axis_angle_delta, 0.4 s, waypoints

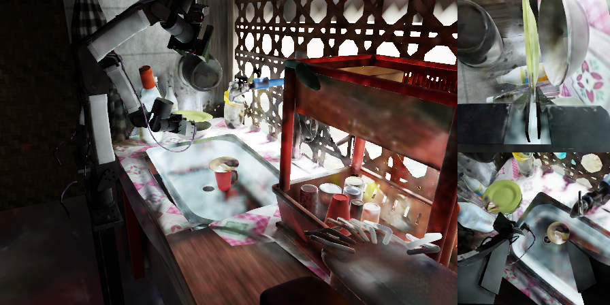R 369 -74 412, 70 56 -43, 55 -82 -16, 86. L 386 209 109, 80 57 -20, -18 -9 -98, 4. Camera -86 -1213 550, 42 83 -37, 89 -45 0

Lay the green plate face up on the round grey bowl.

right position: 0.0 0.0 0.0; rotation: -0.92 0.17 -0.36 0.2; gripper: 8.7
left position: 0.5 0.9 -2.8; rotation: 0.26 -0.06 -0.96 0.9; gripper: 0.0
